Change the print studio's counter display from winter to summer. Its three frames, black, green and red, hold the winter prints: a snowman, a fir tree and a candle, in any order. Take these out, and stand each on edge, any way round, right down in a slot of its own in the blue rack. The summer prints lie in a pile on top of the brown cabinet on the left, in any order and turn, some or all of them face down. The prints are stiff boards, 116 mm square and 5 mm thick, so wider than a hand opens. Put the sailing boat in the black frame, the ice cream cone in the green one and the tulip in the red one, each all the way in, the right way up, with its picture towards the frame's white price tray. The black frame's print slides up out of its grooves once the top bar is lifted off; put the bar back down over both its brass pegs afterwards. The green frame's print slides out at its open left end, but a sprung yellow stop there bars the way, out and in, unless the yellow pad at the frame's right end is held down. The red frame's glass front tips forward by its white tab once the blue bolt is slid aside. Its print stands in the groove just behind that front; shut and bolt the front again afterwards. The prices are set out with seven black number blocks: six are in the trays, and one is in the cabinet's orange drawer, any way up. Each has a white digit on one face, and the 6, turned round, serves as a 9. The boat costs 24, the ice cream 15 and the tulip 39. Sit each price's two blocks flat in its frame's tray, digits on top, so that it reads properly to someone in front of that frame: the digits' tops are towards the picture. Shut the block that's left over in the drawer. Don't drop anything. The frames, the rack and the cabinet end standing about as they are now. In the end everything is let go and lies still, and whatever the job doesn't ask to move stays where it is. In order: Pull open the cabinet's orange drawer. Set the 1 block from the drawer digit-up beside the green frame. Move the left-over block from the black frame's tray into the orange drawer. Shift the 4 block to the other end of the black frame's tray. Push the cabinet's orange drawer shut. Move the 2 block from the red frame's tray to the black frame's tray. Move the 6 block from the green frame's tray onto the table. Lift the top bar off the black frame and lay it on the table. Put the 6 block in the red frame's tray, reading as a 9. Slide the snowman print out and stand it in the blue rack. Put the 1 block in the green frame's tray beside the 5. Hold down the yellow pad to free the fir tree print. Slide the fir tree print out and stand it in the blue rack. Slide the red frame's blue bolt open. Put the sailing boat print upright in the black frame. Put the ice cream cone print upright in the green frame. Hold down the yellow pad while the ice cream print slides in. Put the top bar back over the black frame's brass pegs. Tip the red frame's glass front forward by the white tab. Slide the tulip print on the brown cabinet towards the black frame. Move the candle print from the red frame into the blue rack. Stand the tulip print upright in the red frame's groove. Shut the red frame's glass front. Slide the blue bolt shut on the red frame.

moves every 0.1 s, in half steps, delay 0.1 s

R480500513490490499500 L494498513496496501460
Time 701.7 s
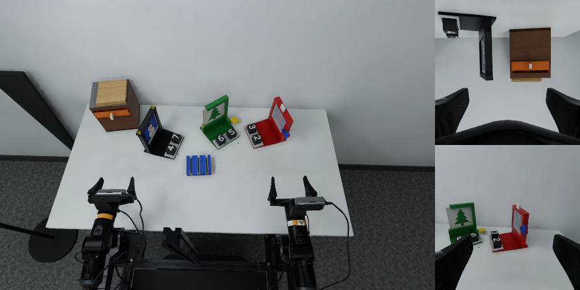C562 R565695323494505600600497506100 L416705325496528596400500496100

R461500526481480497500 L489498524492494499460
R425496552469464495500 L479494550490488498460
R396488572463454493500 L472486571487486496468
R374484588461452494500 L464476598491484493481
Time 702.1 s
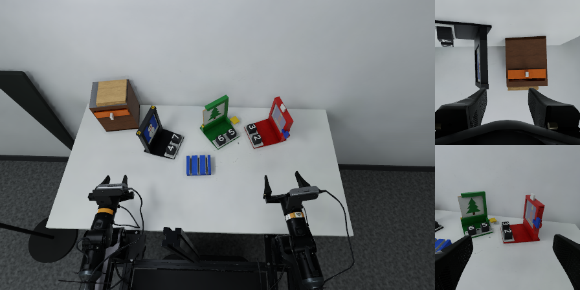C562 R557697329480521596598498521100 L414707329492536593400499492047

R365484595465456495500 L459472615495482491494
R363488597467464497500 L451476633499484492500
R361492598471470496500 L447480645499486494500
R363496597473476498500 L448488651501494496500
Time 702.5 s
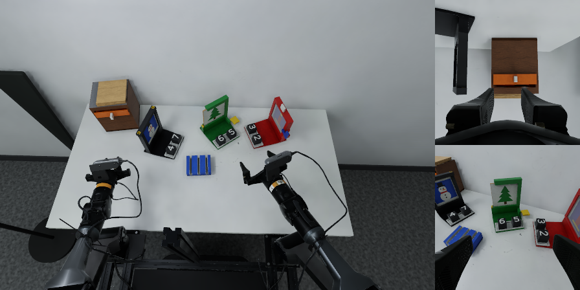C562 R535695344459542581589502545100 L407705348484544589402501482035

R363504595475480498500 L448492653502500498500
R364508593477484497500 L452500651504506499500
R364506591482486499500 L458508650502510500500
R364506591486486500500 L469512628504508499500
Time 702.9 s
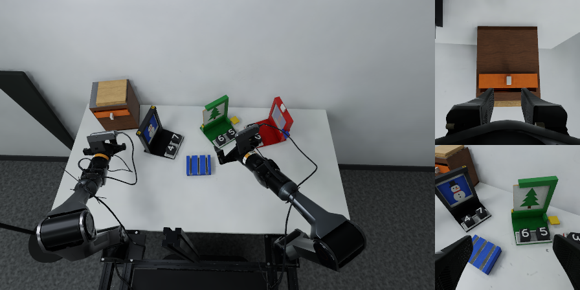C562 R508697363450556567583509555100 L397707376485546587402500483035

R364508591488488502500 L476516609504506497500
R364508591493490505500 L486518581
R364508591495490509500 L489516564
R371506586499492510500 L494508539
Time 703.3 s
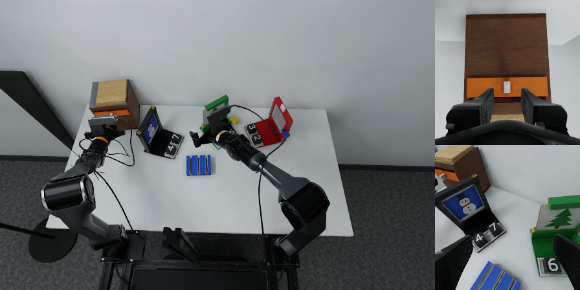C562 R485699379445558560579514559100 L394711390487546588401500485035

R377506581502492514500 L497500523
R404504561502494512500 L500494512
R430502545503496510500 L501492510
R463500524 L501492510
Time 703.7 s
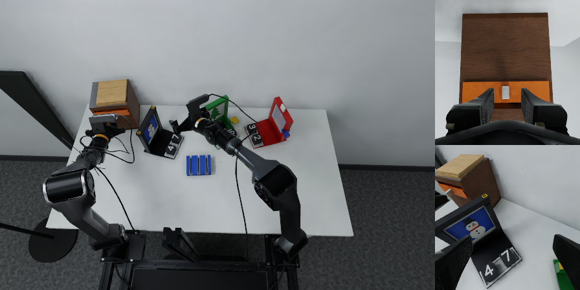C562 R467701390439554558576520561100 L393712392487546588401501485035

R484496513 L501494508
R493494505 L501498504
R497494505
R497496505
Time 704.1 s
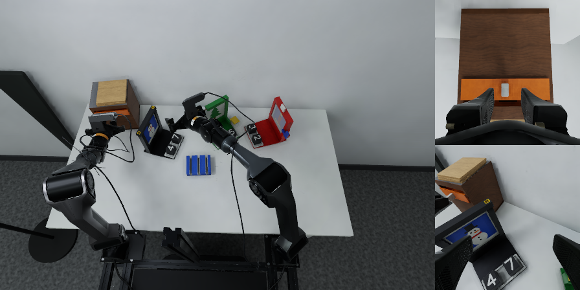C562 R465701391438553558576521562100 L393711393487545588401502485035

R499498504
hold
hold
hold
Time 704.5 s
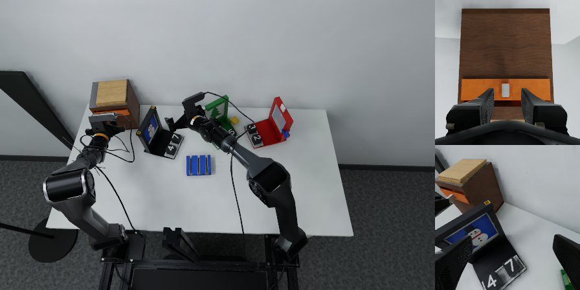C562 R465701392438552559576520562100 L393711393487545588401502485035

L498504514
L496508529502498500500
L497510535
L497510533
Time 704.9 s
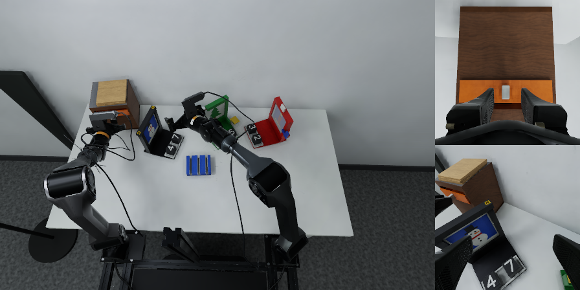C562 R465701392438552559576520562100 L393712396487545588401502484035

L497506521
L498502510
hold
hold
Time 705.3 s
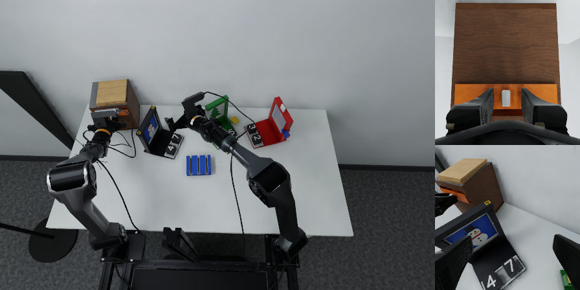C562 R465701392438552559576520562100 L393713399487545589401502484035

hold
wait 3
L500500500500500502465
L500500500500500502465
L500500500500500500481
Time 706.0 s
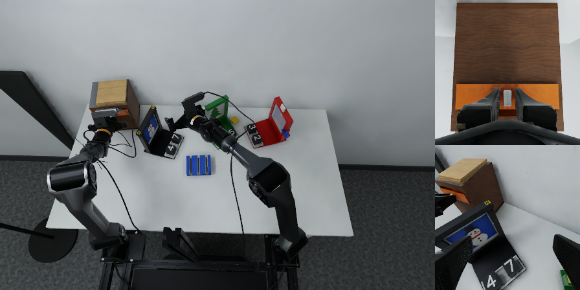C562 R465701392438552559576520562100 L393713399487545589401502484010

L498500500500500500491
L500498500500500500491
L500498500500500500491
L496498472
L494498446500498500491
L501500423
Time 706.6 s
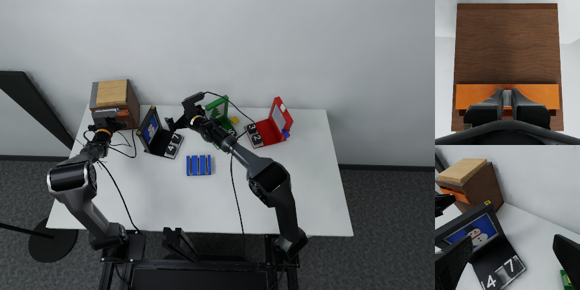C562 R465701392438552559576520562100 L393713397487545589401502485010

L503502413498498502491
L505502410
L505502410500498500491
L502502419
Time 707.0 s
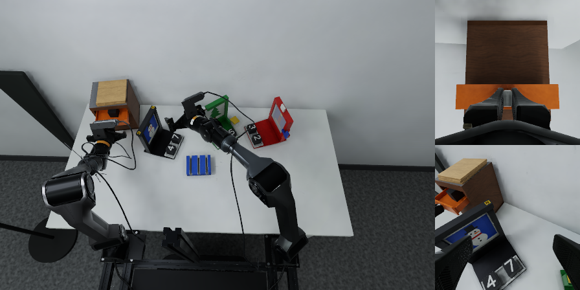C562 R465701392438552559576520562100 L395713383487545589401502484010

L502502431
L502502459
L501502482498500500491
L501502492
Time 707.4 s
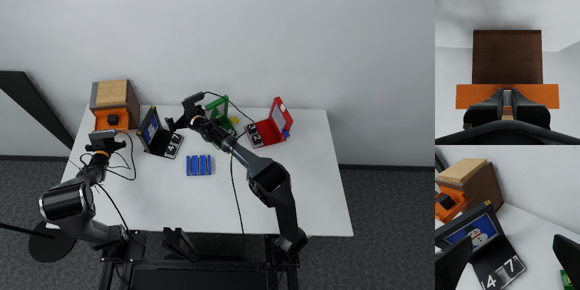C562 R465701392438552559576520562100 L396713377487544589401502485010

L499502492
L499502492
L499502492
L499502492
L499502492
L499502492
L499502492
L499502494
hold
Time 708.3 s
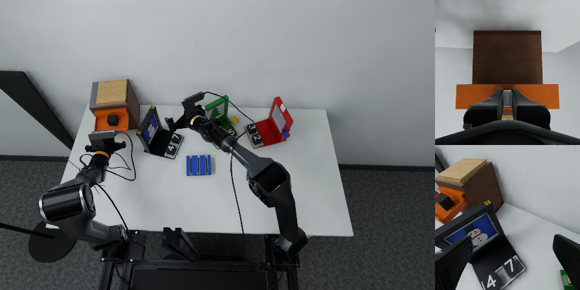C562 R465701392438552559576520562100 L396713376487545589401502485010

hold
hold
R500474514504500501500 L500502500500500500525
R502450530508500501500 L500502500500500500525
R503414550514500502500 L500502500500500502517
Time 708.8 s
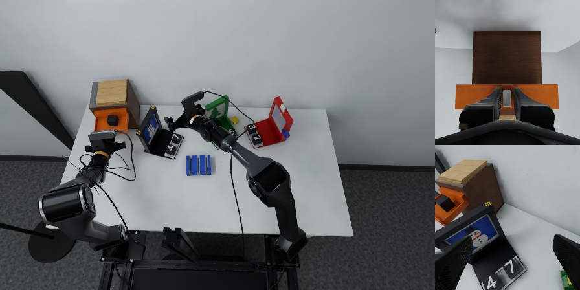C562 R464698393437551559575519563100 L396713376487545588401502484032

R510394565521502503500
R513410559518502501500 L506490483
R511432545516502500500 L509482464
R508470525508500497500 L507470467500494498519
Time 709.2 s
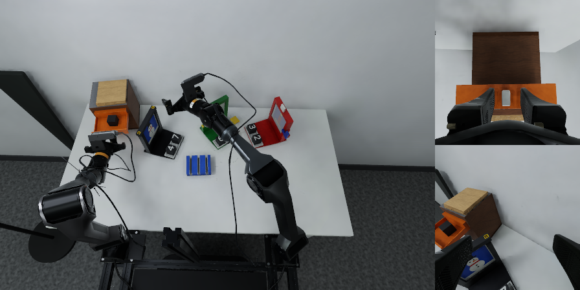C562 R464683402436543564575516564100 L396713374486545588401500484033

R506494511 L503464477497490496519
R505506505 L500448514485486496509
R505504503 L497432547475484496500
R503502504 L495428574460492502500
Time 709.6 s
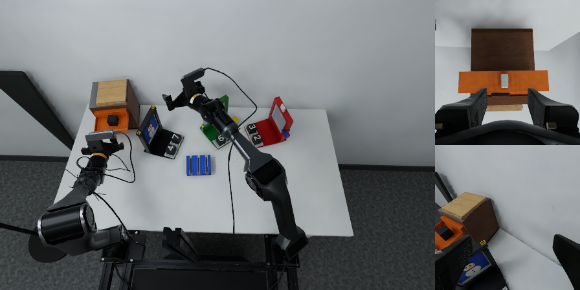C562 R465681404437542565575514565100 L396706372481549585402499479052

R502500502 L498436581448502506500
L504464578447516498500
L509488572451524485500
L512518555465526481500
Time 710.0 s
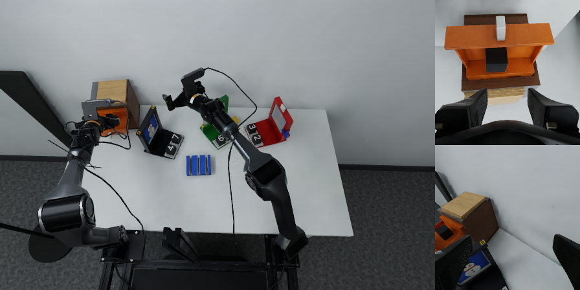C562 R465681404437542565575514565100 L394694386481568571402492481052

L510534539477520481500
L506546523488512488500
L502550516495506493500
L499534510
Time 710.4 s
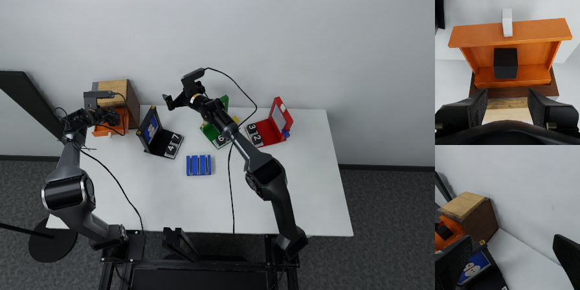C562 R465681404437542565575514565100 L396700392495578562400500492052

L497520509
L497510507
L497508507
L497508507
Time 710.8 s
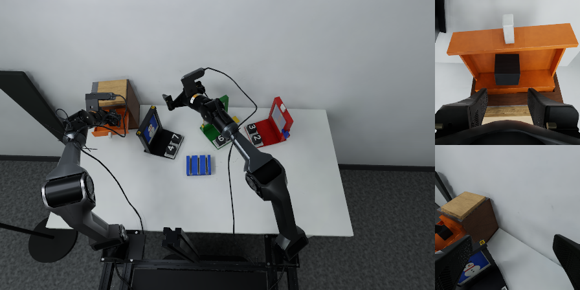C562 R465681404437543565575513565100 L396701392496578562400500493052

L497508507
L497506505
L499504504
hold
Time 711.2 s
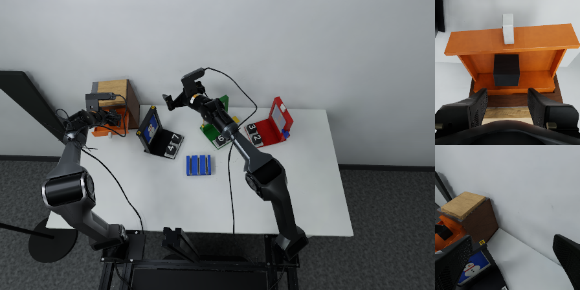C562 R465681404437543565575514565100 L396702393496578563400501492052

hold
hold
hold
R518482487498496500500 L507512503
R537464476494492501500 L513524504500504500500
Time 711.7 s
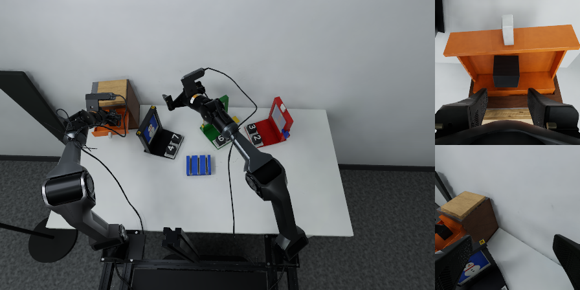C562 R465681404437543565575513565100 L395703393496578562400501492052

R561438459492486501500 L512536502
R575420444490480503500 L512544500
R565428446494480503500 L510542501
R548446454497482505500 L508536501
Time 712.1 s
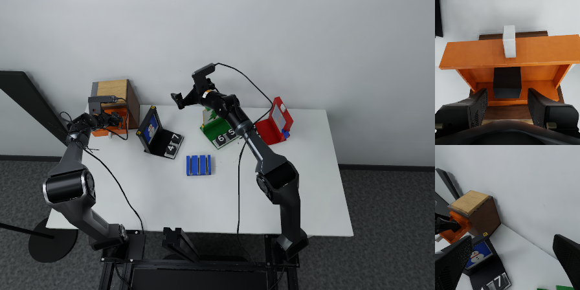C562 R476672399433545559571516569100 L396708393496578563400501492052

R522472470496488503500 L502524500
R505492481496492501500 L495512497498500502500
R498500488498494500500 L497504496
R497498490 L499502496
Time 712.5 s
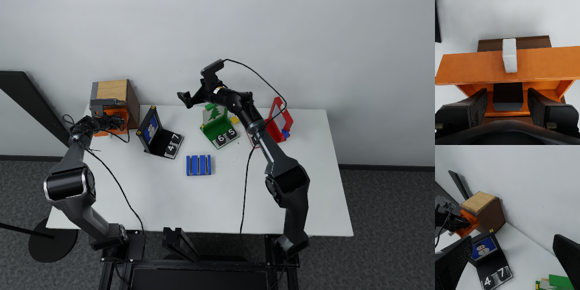C562 R480667396429544555567518572100 L396711393496578563400501493052

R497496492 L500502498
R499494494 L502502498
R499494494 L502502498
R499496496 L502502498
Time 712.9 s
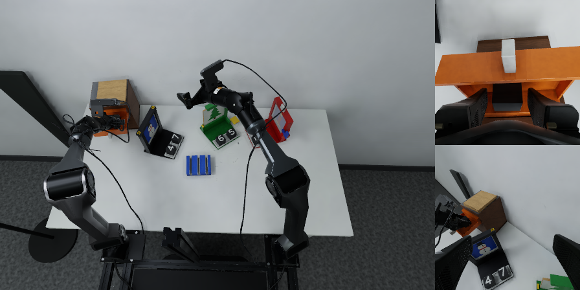C562 R480667395428544554566518573100 L396711393496578563400500493052

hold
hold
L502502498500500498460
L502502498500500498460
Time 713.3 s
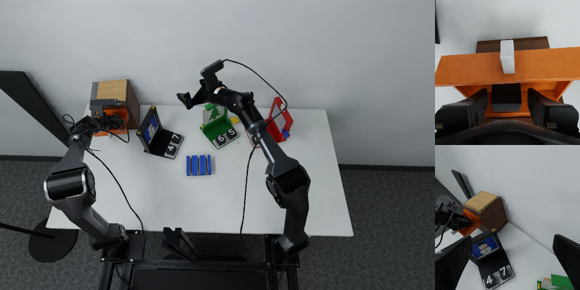C562 R480666395428544553566518573100 L396711393495578562400500493045

L502502500500500500463
L504502497500500500467
L502502498500500500467
L500502498500500500467
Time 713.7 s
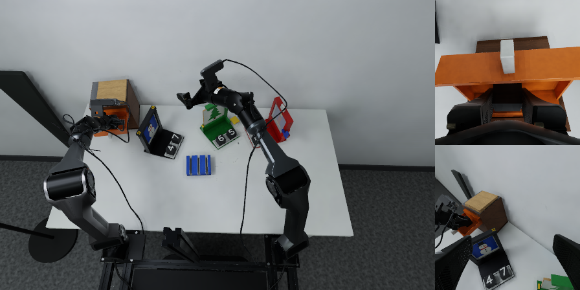C562 R480666395428544553566518573100 L396711393495578562400500493034

L500474498
L502446498
L508414497499500496490
L510384501503498495490
L544364508510492472490
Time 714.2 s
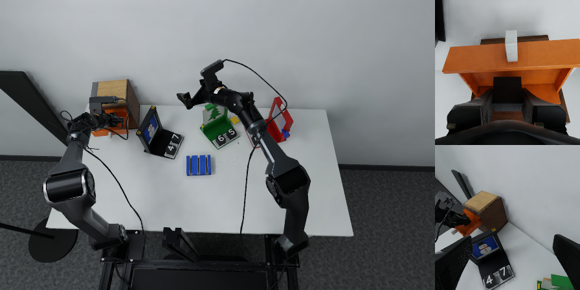C562 R480666395428544553566518573100 L397703393497579561400502493034

L577358513513488452490
L612366520512486431490
L637374526512486417490
L650384530508488408490
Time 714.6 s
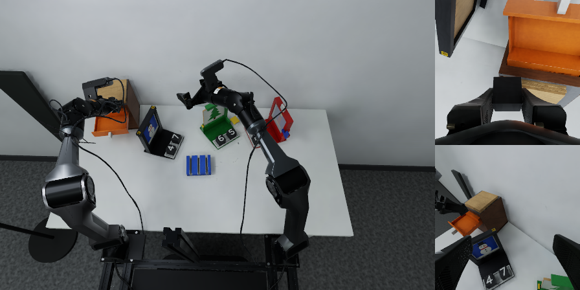C562 R480666395428544553566518573100 L410684396516574565407533485034

L653388534506490404490
L647396535500494407490
L641406534497498410490
L609426526495500428490
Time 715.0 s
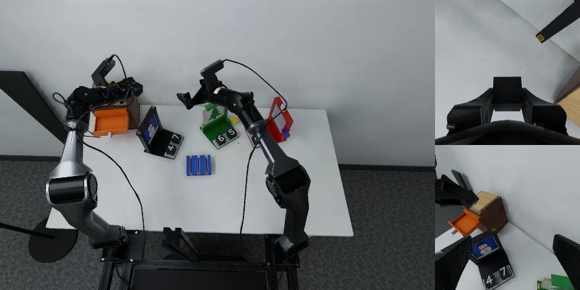C562 R480666395428544553566518573100 L433668402546556568437575481034

L582442518496500444490
L546462509498500470490
L521474505500500486490
L507480505
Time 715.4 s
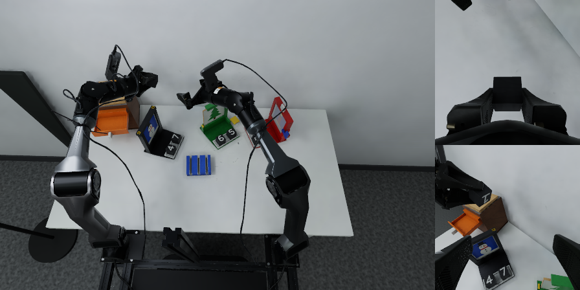C562 R480666395428544553566518573100 L443664404558547567456587477034

L503484504
L503484504
L503484504
L502488502
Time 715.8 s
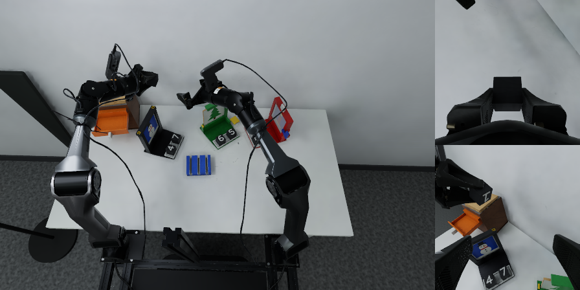C562 R480666395428544553566518573100 L443663405558546567456587477034

L502492500
hold
hold
hold
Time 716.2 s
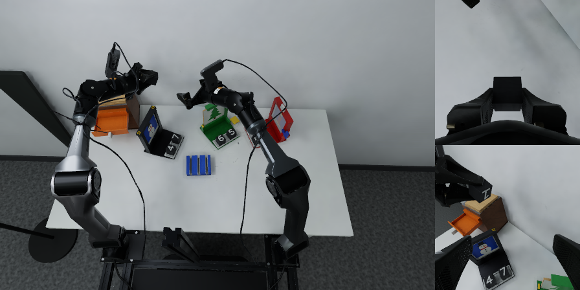C562 R480666395428544553566518573100 L443661405558545568457588478034

hold
hold
R510484488490504512460 L513482490509508503490
R522466474481506521460 L527462478517514508490
R541436451466510542469 L548426458535524515490
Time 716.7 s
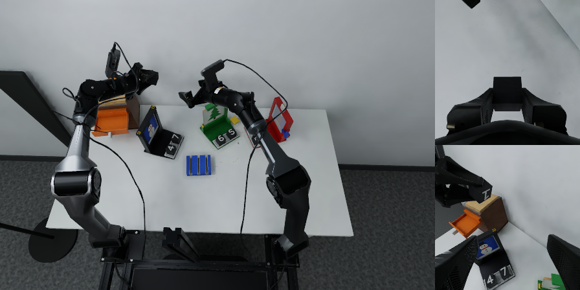C562 R481665394427544553566521572076 L444661405559545567456588480034

R553414435454514555488 L566394442550532521490
R562400426447514567500 L578372428560536521490
R563396422444514571500 L582366423564538521490
R563398420444512571500 L581368421565536519490
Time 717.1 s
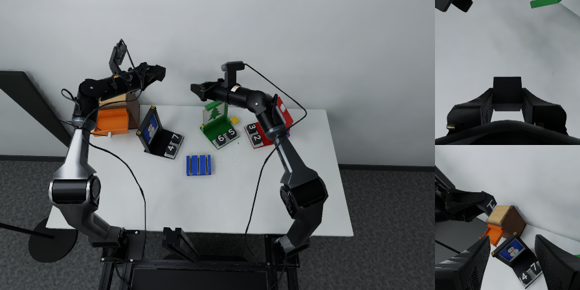C562 R490651384420532551559557557055 L454646397567534566447585509034

R561398420444510573500 L581372421567534518490
R561398420446506573500 L585376421569534516490
R561398420446504575500 L586376423571532514490
R559398420449500576500 L587378422572530511490
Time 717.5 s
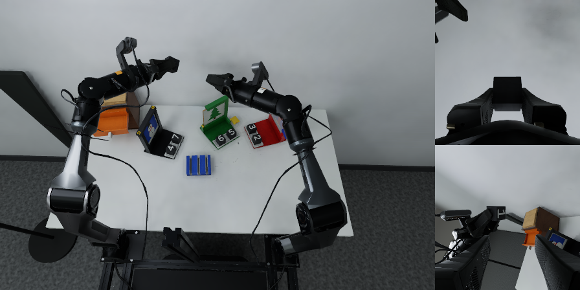C562 R501633371415513550532590531055 L469626385578518560447569549034

R557398423451498578500 L587380422574528509490
R554398425451494578500 L588384424576524505490
R552398430453492580500 L589388430575522501490
R536406444458488571500 L584402441570518498490
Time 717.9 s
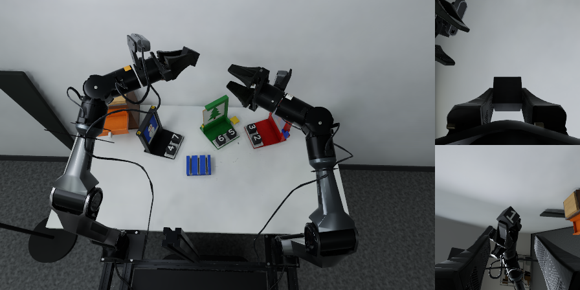C562 R511615358415488551489599506055 L485606371588499548457539581034

R522414458463488564500 L577414448566514496490
R494438489474490542500 L559436463552508496490
R475450512486494526500 L543454473540504494490
R465466523494498513500 L521474489521500495490
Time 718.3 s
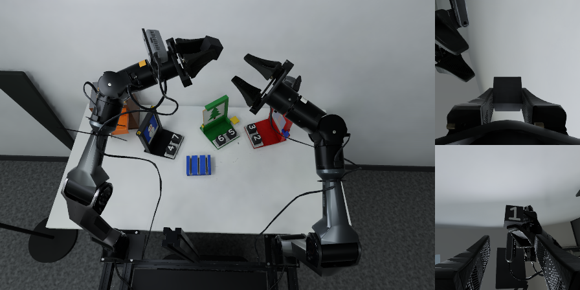C562 R513601351419470551459590487055 L498593360592483535466508594034

R461484536495500507500 L508490501510498497490
R475500534 L501496506
R486506526 L499498508
R492508517 L499498506
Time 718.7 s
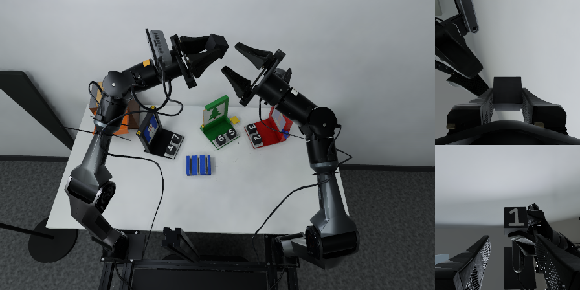C562 R508597353420467550455588485055 L500591359592479532467502594034

R496506515 L499498506
R496506513 L499500506
R496506513
R498506510
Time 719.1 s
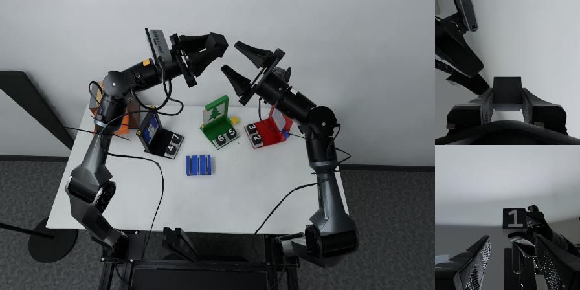C562 R508597354420468551455588485055 L500590360592478533466502594034

R497504509
R499502504
hold
hold
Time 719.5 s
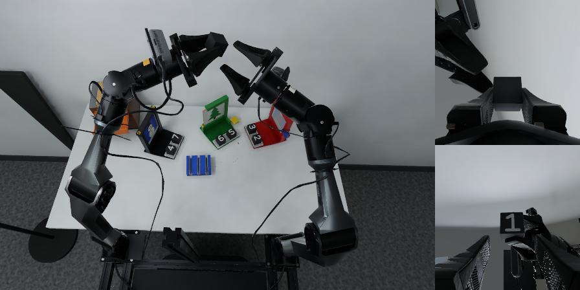C562 R507598355420468551455588484055 L500590360592478533466502594034

hold
R491496507
R480492515
R473490520
R471490525
R471490525500500498500
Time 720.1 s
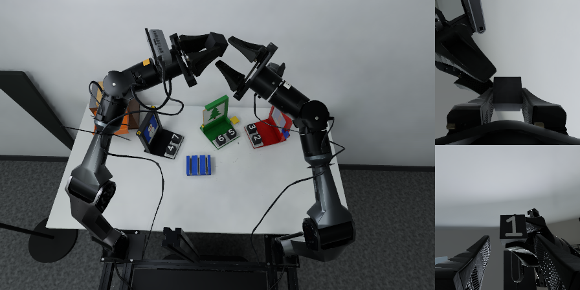C562 R504596358420468551455588485055 L500590360592478533466502594034

R473492522
R484496515
R493498507
hold
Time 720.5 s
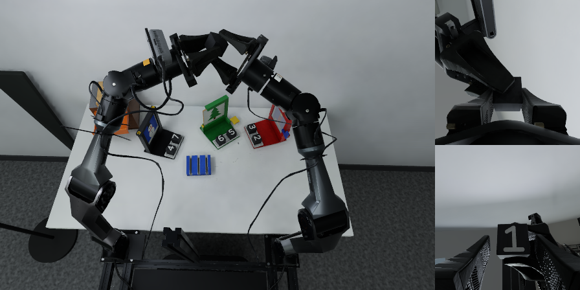C562 R500595361420469551456588484055 L500590360592478533466502594034

hold
hold
hold
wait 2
R500500500500500500460
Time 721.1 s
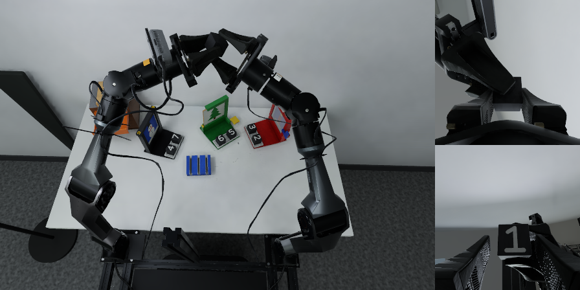C562 R500595361420469551456588484055 L500590360592478534466502594034

R500500500500500500460
R500500500500500500460
R502500500500500500467
R500500500500500500467
